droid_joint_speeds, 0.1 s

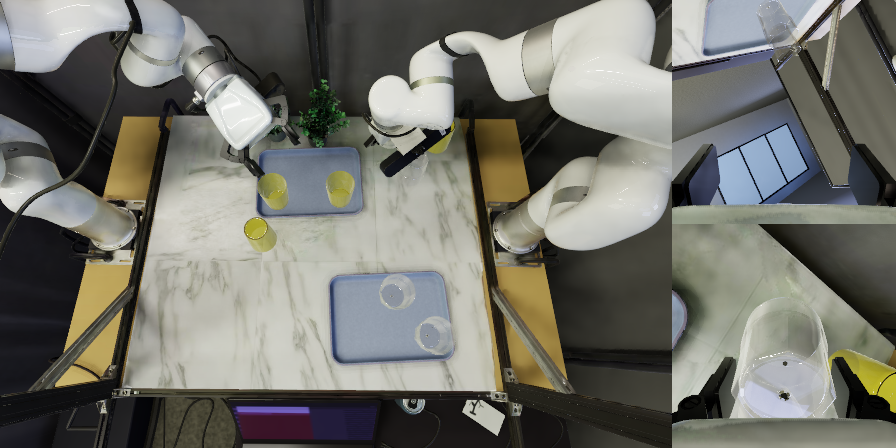R joints -24 -1 -41 -34 46 -126, 247 -200 115, 39 -17 -91, 52 -77 37, 70. L joints 33 -10 -46 -78 70 -31, 45 54 304, -69 -63 -35, 48 -77 43, 88. Camera -282 -56 872, 33 0 -94, 1 -100 0

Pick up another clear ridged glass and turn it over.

[0.13, -0.02, 0.00, -0.05, 0.10, 0.02, 0.48, 0.00, 0.00, 0.00, 0.00, 0.00, 0.00, 0.01]
